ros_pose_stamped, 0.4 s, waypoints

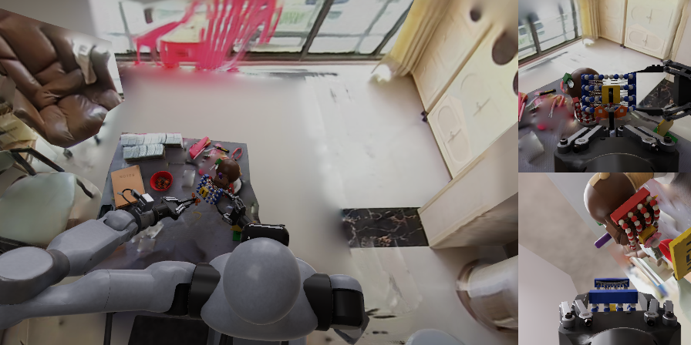R 379 181 242, 67 74 0, -45 41 -80, 71. L 344 279 268, 61 -53 -59, -66 -75 0, 7. Camera -130 -1 1291, 52 3 -86, 8 -100 1
right_pose: {position: {x: 0.3789, y: 0.1811, z: 0.2418}, orientation: {x: -0.544, y: 0.452, z: -0.032, w: 0.706}}
right_gripper: {position: 0.0708}
left_pose: {position: {x: 0.3442, y: 0.2788, z: 0.2678}, orientation: {x: 0.835, y: -0.313, z: 0.424, w: 0.160}}
left_gripper: {position: 0.0075}

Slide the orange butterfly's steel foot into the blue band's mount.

right_pose: {position: {x: 0.3784, y: 0.1818, z: 0.2425}, orientation: {x: -0.545, y: 0.449, z: -0.033, w: 0.707}}
right_gripper: {position: 0.0547}
left_pose: {position: {x: 0.3513, y: 0.2715, z: 0.2620}, orientation: {x: 0.834, y: -0.314, z: 0.424, w: 0.160}}
left_gripper: {position: 0.0000}
